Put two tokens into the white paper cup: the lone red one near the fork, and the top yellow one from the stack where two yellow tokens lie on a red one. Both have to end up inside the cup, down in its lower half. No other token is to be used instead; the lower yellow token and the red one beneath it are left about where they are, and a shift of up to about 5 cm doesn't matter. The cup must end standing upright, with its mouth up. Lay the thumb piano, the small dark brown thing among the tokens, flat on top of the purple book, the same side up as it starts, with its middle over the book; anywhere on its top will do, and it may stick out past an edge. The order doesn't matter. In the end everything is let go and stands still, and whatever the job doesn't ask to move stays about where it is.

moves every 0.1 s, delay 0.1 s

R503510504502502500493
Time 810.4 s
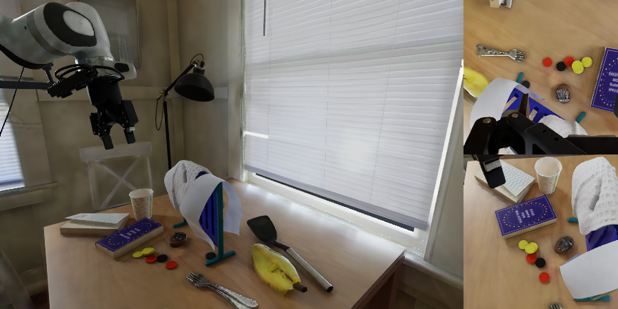C514 R428538405522596485415527546088e370439308

R506521508504503499493
R510534512507505499495
R514542514508507498500
R515539512507507498500
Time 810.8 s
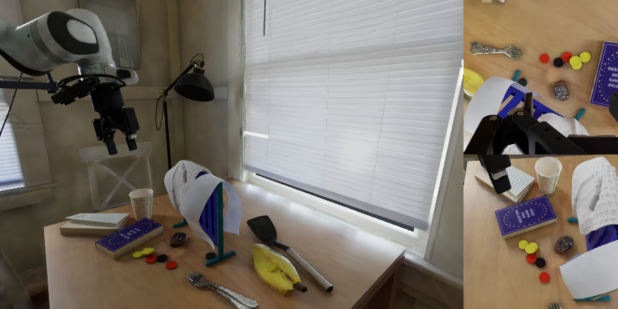C514 R429543407522597489416525549081e371439310

R515540513507507498500
R515540515508507498500
R516543516509507498500
R516545516509508498500
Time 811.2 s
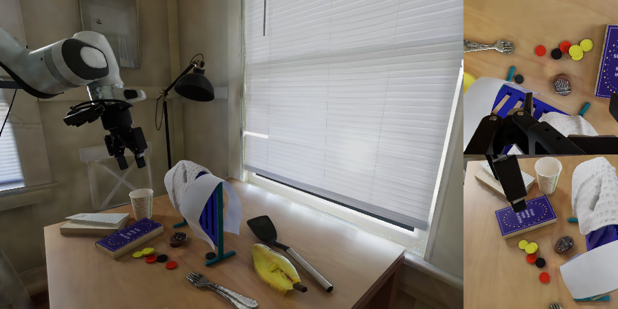C514 R433555411523597495420522556081e377439316

R516546516509508498500
R516546517510508498500
R512534513507506499500
R512534513507506499500
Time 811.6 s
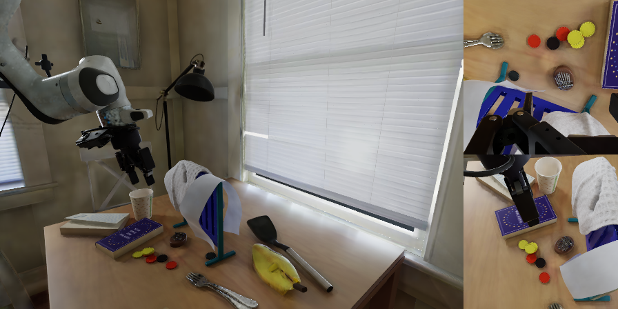C514 R438568416525597501425518563081e385441323

R513535514508506499500
R516539517509507498500
R513531513507506499500
R513534515507506500500
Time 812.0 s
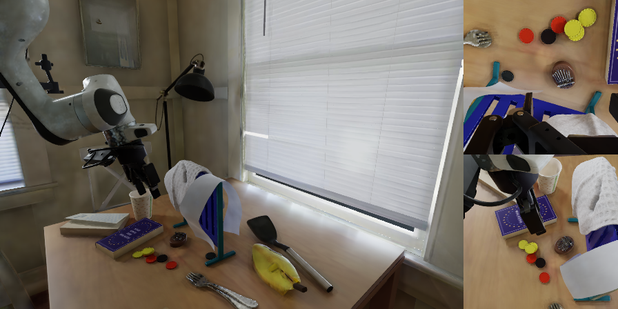C514 R440579418527596507429515569081e392444329

R515535519508506499500
R517540521509507498500
R513532518507506499500
R513535519507506500500
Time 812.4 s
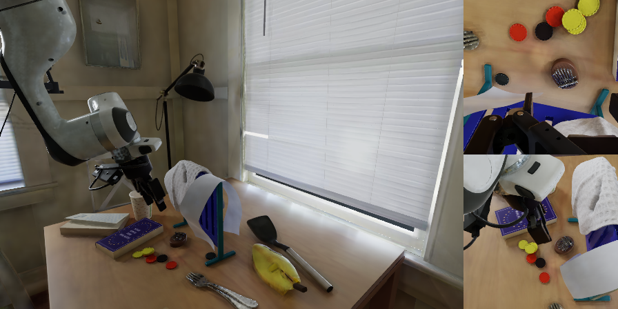C514 R444589421529595512433511574081e400448335

R514535520508506499500
R515535521508506498500
R513531518507505499500
R511528517506504499500
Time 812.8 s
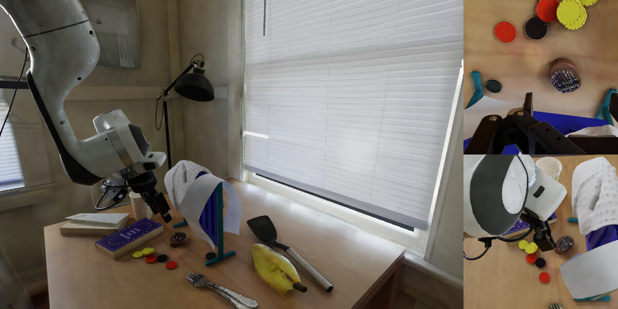C514 R447599424530594517438506578081e406454343

R511523516506504499500
R510519514505503499500
R509516513504503499500
R508513512504502499500
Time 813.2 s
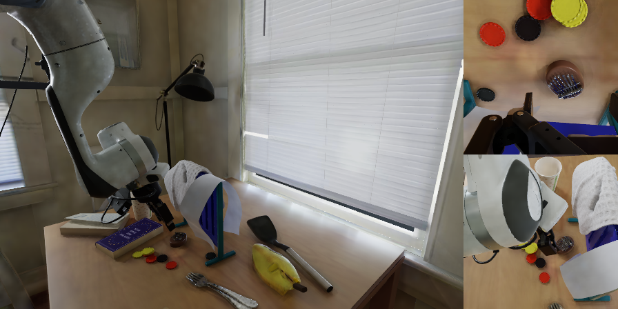C514 R449606427531593519441503581081e409459349

R506508510503501499500
R506507509503501499500
R506507508503501499500
R506508508503501499500
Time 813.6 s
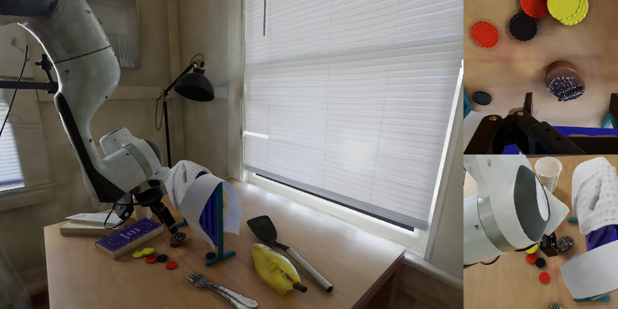C514 R451609428532592521442502582081e410462352

R506509508503501499500
R505507507
R504505507
R503502506
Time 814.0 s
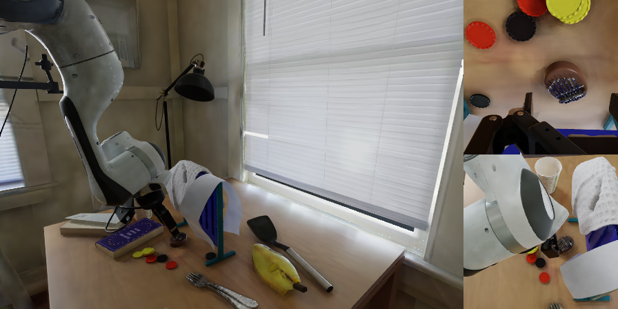C514 R451611429533592522443501582081e410464353

R502501505
R502500505
R502500504
R502500504
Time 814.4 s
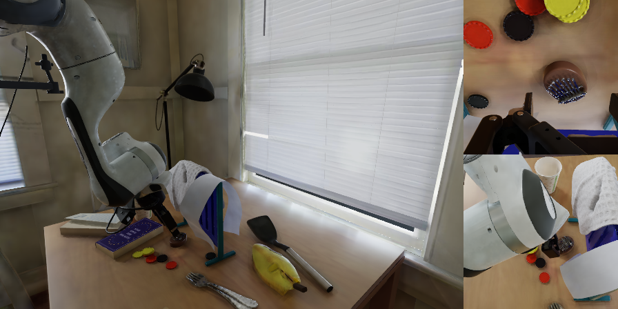C514 R452611429533592522443500582081e410464354

R501500503
hold
hold
hold
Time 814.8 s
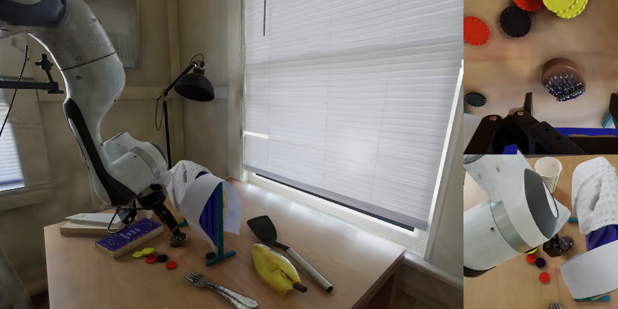C514 R452611430533591523443500582081e410465355

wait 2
R504508501
R506515503
R508519504
R507520505
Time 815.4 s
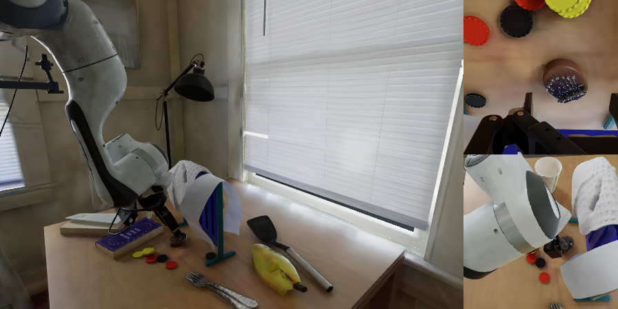C514 R453613430534591523443500582081e411466356

R507518506
R506515506
R505512505
R505510505
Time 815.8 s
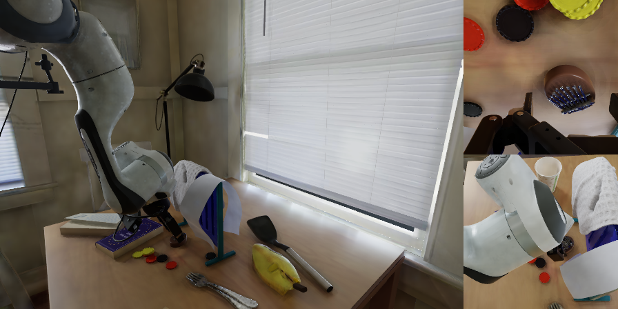C514 R455618431533591523443501582081e412470359

R504509504
R504507504
R503506503
R503505503
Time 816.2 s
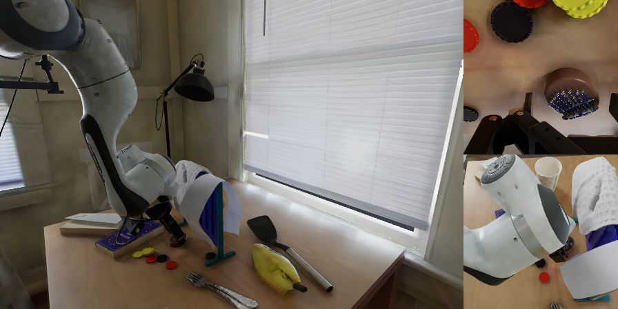C514 R456621432534591523443501582081e413473360

R502503502
R501502502
hold
hold
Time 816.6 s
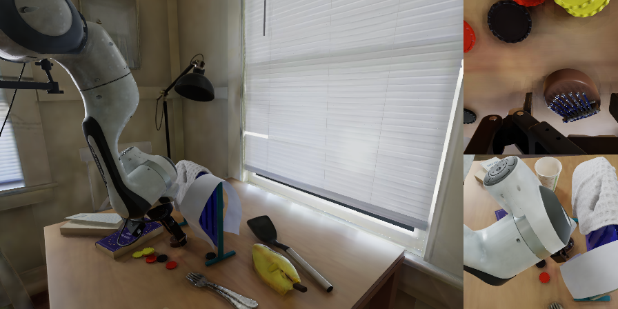C514 R456622432534591523443501582081e414474361

hold
hold
R501500500500500501460
R501500500500500501460
R501500499500500501460
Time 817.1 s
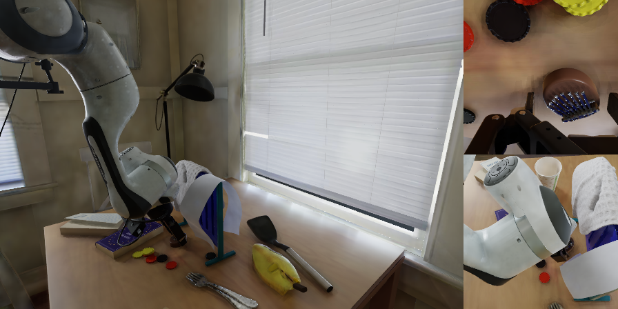C514 R456622433533591523443500582073e414474361

R500500499500500501460
R500499499500500500460
R499498498500500500460
R499498498500500500460
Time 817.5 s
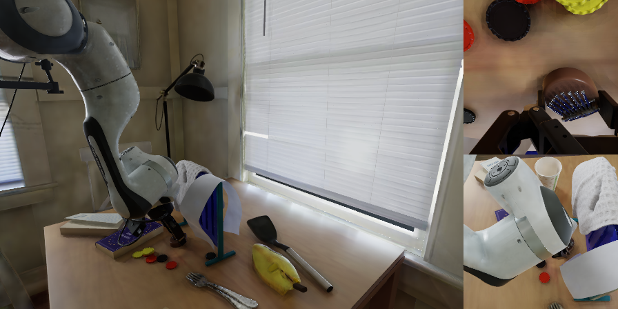C514 R456622433533591523443500582058e414474361

R500498498
R500498498
R500498498
R500498498
R497491497
R495485495
R487476494
R479468492
R466466494
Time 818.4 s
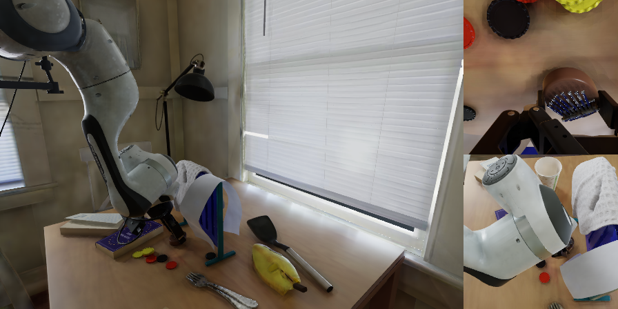C514 R456619433533591524443499582058e413472360

R456468497
R458474497
R457479497497501498490
R457483497497501498490
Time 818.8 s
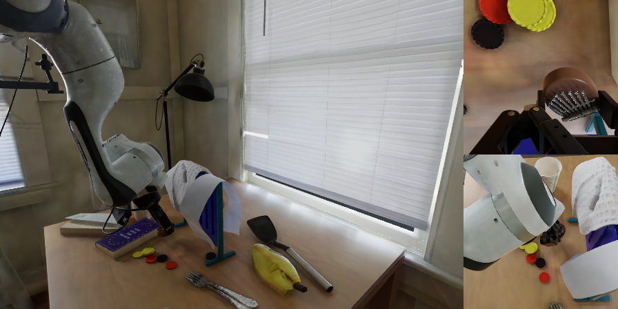C514 R445612435531591526442496582058e408466357

R458486497497502498490
R457489498497502498490
R460491498497502497490
R465493498497502497490
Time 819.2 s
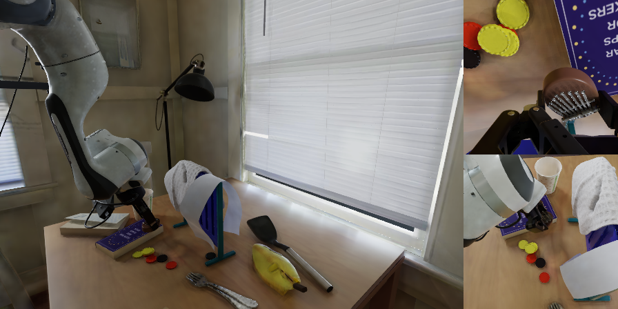C514 R432610437530592526442497581058e403462356

R474494496498503497490
R481498495498503498490
R486502495498503498490
R489504495498502498490
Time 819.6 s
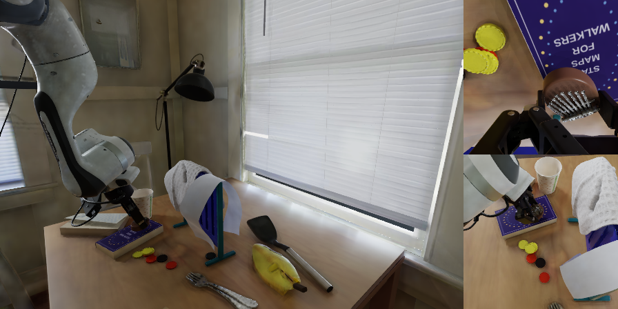C514 R423610438531592525442497581058e400462357

R490505496498502498490
R492505496498502497490
R495507496498502497490
R497509497498501497490
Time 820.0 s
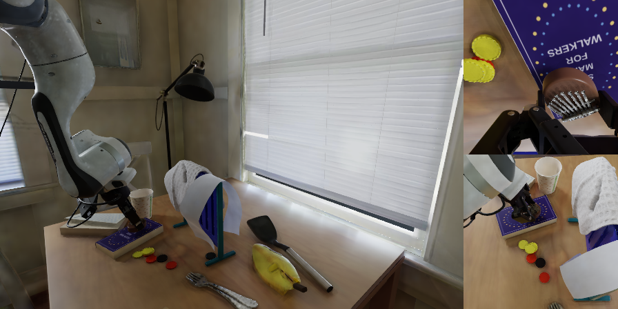C514 R421611438531592525443497582058e399462358

R498510497498501498490
R499510498
R500508500
R501505502
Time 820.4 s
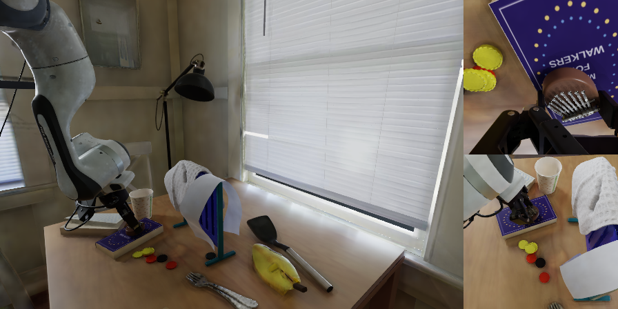C514 R420613436531592524443498582058e399463359

R502503503
R502502503500500497490
R502501503500500497490
R501501502
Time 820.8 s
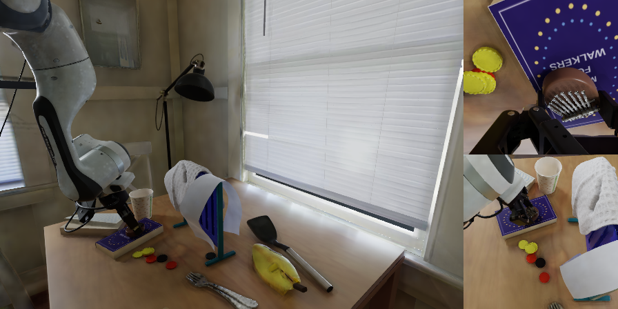C514 R420614436531592524443498582058e399463359

R501501502
R499501502
R499501502
hold
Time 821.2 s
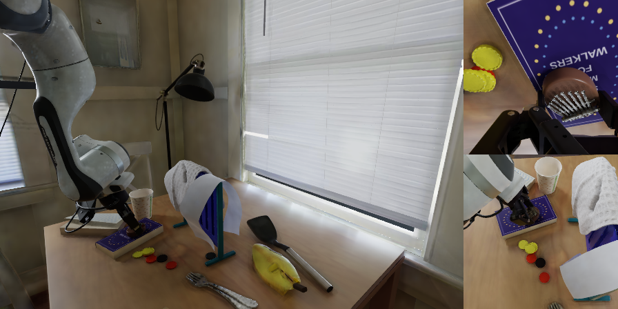C514 R420614437533592523443499582058e399464360

hold
hold
hold
R500499499500500500517
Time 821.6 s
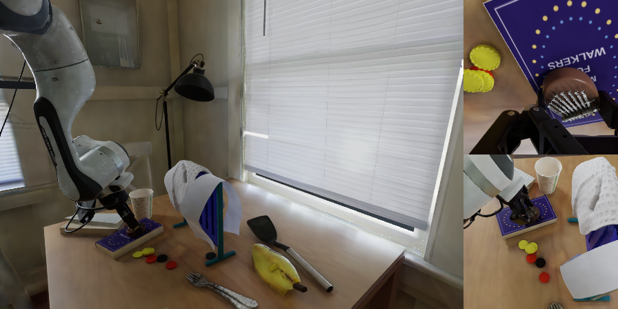C514 R420614437533591523443500582058e398464360

R500499499500500500517
R500500499500500500517
R500500499500500500511
hold
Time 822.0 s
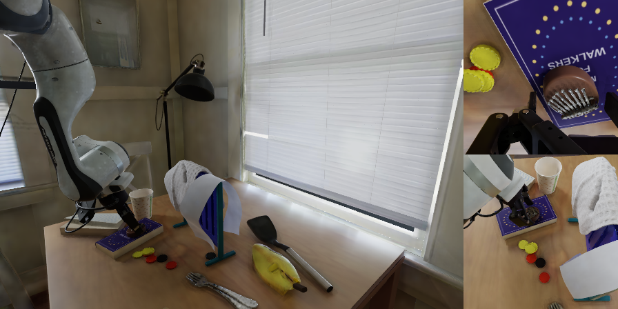C514 R420614437533591523443500582074e398464360

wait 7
R497489497
R493479494
R497471484497504504500
R502466472495507509500
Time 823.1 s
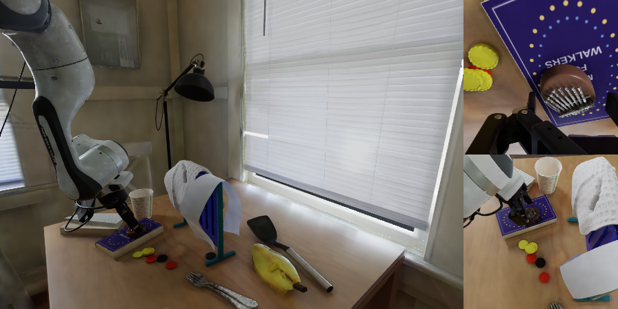C514 R419613438533591524444499583075e399463359

R514472461492509513500
R523480453491510515500
R520487460493508512500
R520494462494507513500
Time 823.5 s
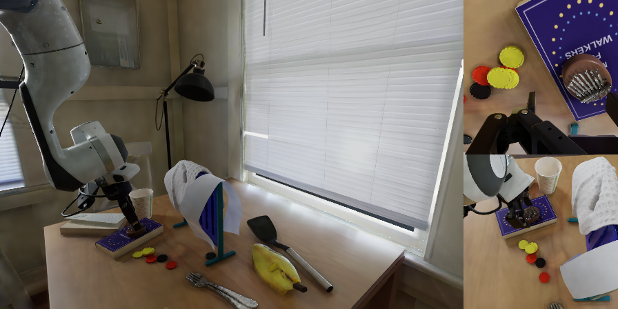C514 R424607430524596514453499588075e401457351

R516498467494507512500
R514499471494507512500
R514500475495506510500
R511501479496505509500
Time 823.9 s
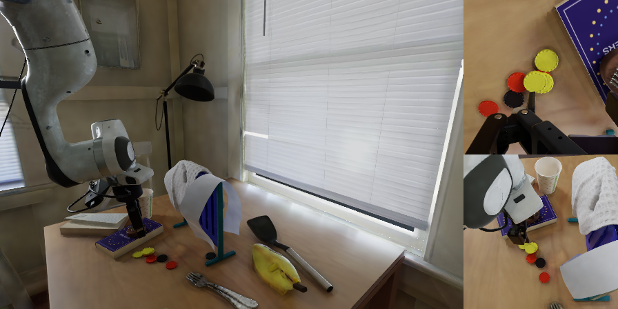C514 R430607421513599507461499592075e407456345

R509502482497504508500
R506503486497504507500
R505503489498503506500
R502503493498502505500
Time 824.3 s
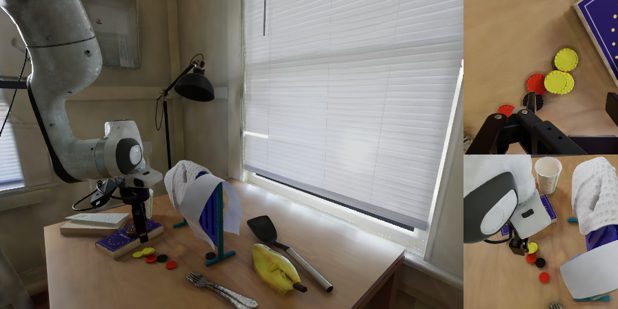C514 R433608415507600503466499594075e411456342

R501504495499501505500
R501506497499501505500
R502508497499502505500
R503508498498502505500
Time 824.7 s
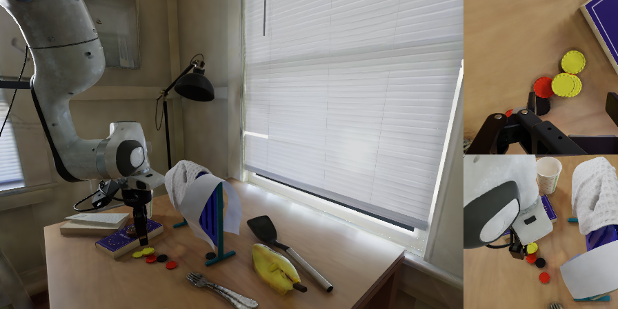C514 R434609413504600501468500595075e412456341

R503506500499502504500
R502504503499501503500
R502502504
R501501504
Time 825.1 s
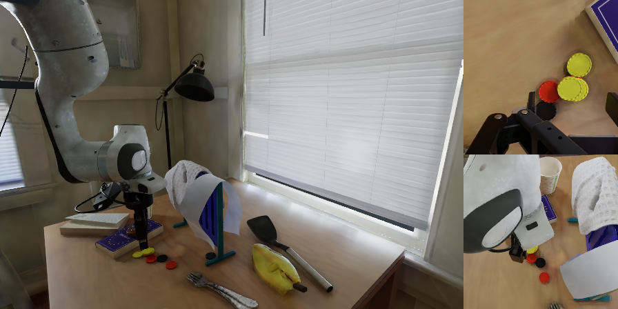C514 R434611412501600500470501595075e414457341

R502500504
R502500504
R502500503
R501500502
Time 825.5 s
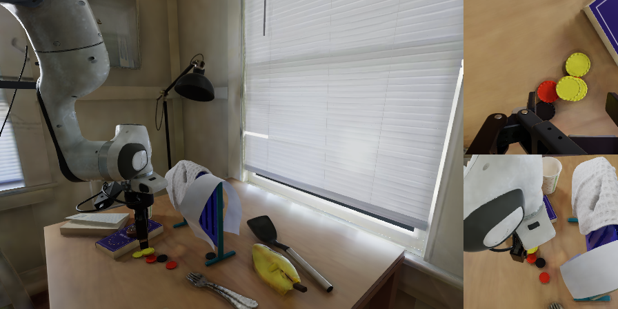C514 R434611412500600500470500595075e414458341

hold
hold
hold
hold
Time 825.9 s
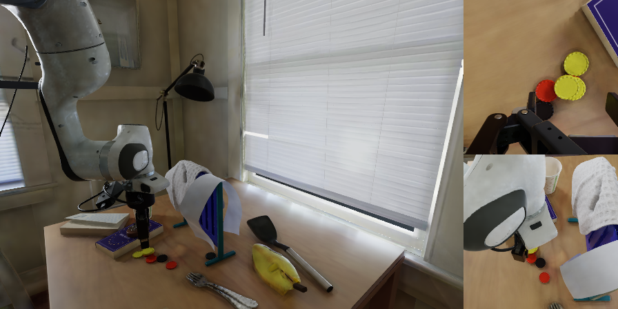C514 R434611413500600500470500595075e415458341

R500506500501500500475
R500511500500500500475
R501514501501500500479
R502515502501500500488
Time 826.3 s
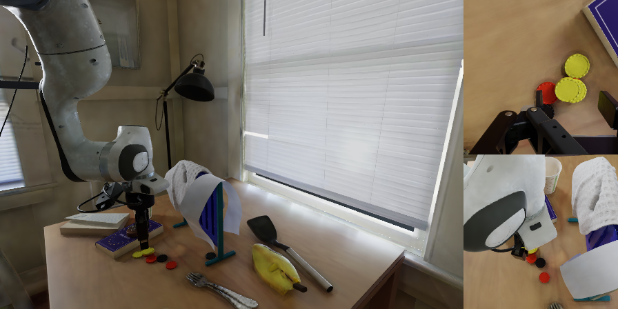C514 R434612413499600499470500595057e415459342

R504513502
R504512503
R504511504502499498500
R504510504502499497500
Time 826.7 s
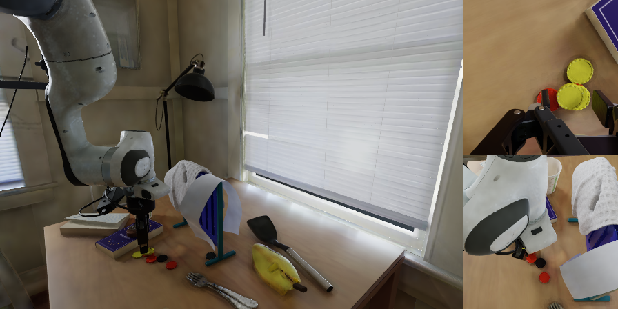C514 R434615412497600498471501596050e417461343

R504510504502499497500
R504509504502499497500
R503507504502500497500
R503505504502500497500
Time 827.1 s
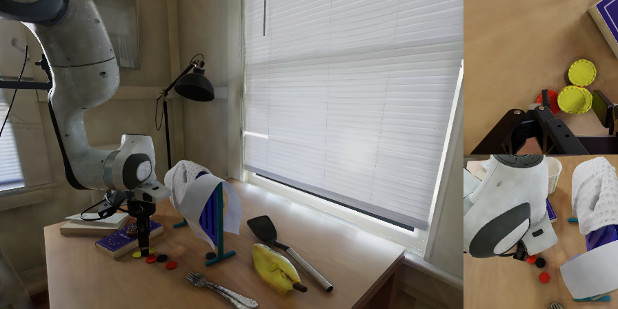C514 R434618412497600498469501595050e418462344

R503503504502500497500
R503502503502500497500
R504501503502501497500
R504501503502501497500
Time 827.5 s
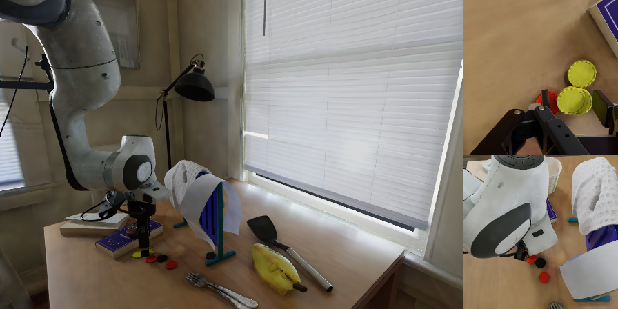C514 R434618413497600498469501595050e418463345

R502501502
hold
hold
hold
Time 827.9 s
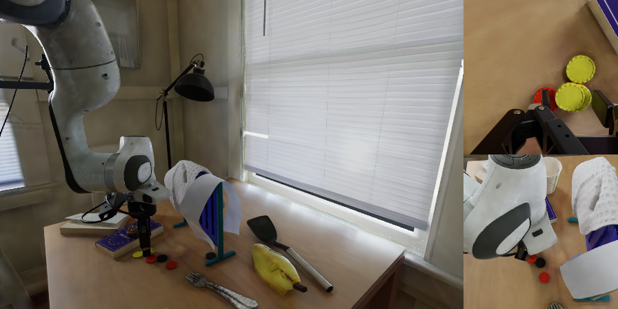C514 R435618414499600500470500595050e418463346

hold
hold
hold
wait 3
R499500499500500500460
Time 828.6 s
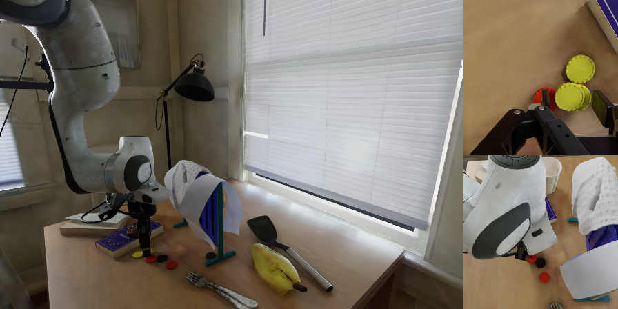C514 R435619414500600500470500595050e417463346

R500500499500500500460
R500499499500500500460
R500499500500500500464
R501499500500500500470
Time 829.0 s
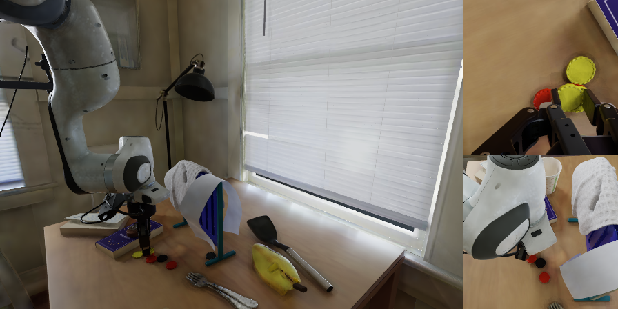C514 R434619413500600500470500595030e417463346

R501499500500500500470
R501499500500500500470
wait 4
R500492500
R500484500
R496473509
R491463517
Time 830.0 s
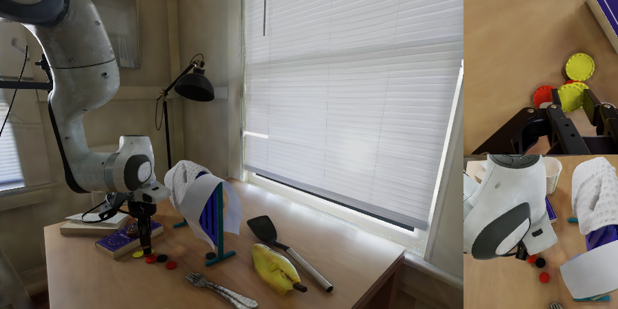C514 R435617414500600501470499596030e417462345

R483458530499501501490
R478455542
R477461546498501501490
R478468545497501501490
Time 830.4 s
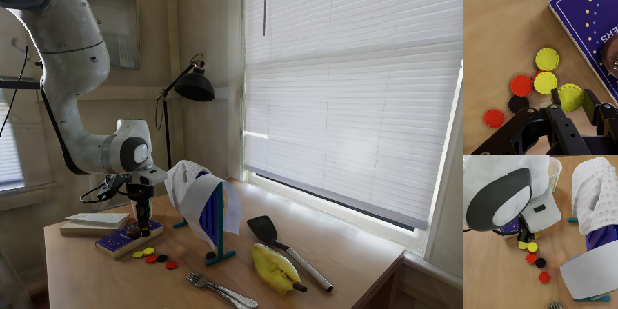C514 R432606423501600503471498596030e413458343

R479474543497502501490
R484484530497502502490
R484486531497503502490
R483487534497503503490
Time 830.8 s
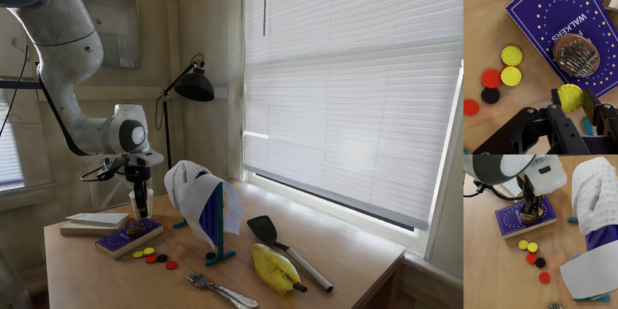C514 R427598435502600502472498596030e409457346

R480486541498503503490
R482491534498502503490
R481492536498502503490
R480493539497503503490
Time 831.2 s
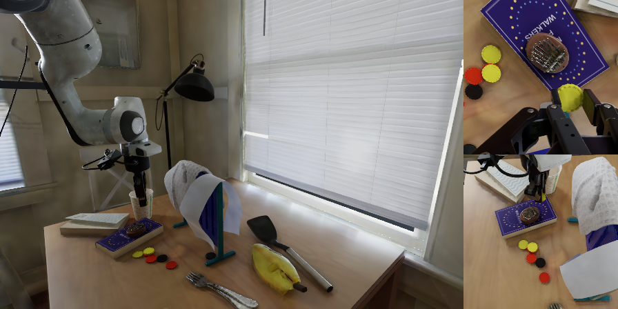C514 R424593444502600503473498596030e407458348

R478491544497503503490
R481494536497503504490
R480495538497502504490
R480497538497503504490
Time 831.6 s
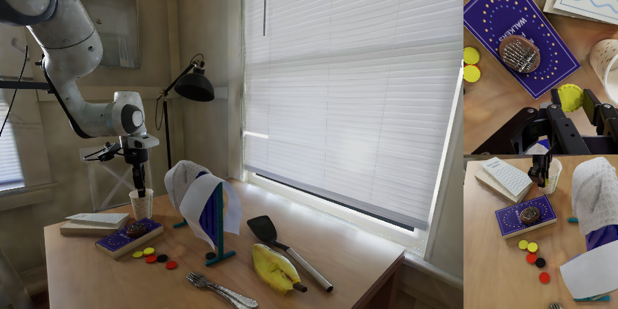C514 R420589454503600502474498597030e406461353

R480497540498503504490
R481499535498502504490
R483502531497502503490
R485504526497502503490
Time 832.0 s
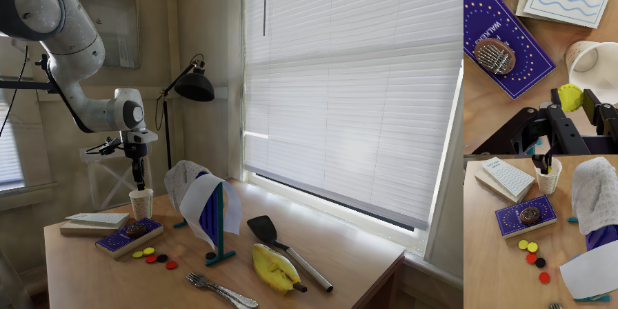C514 R416587464502600503476498597030e406465357

R487506523497502503490
R489506520497502503490
R491506517497502502490
R493506513497502502490
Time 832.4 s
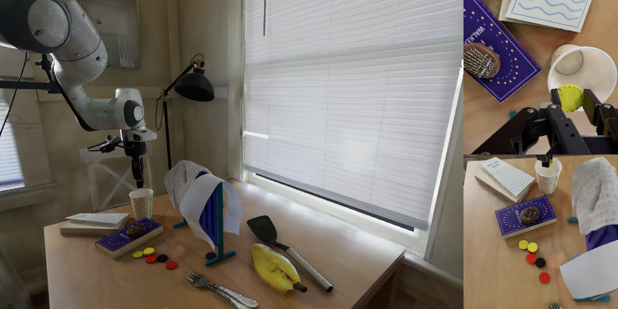C514 R414587469501600502476498597030e405468361

R494507510497501502490
R494509509497501502490
R494511508497501502490
R494512508497501502490
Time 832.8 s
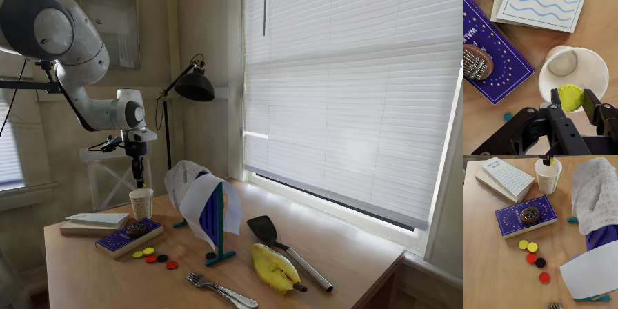C514 R413588472501600502477498597030e405470363

R494510507497501501490
R495508505497501501490
R496505504
R497504503
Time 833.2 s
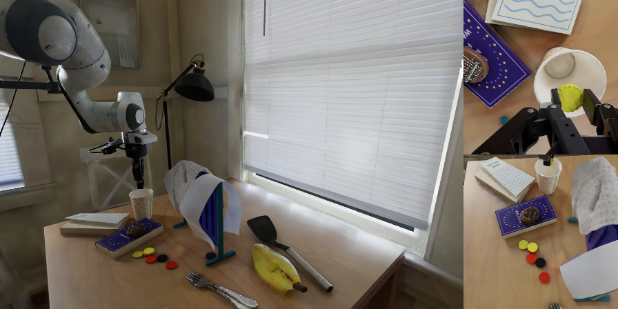C514 R412589473500600502477498597030e406472364

R497503502
R497504502
R496504502
R496503502
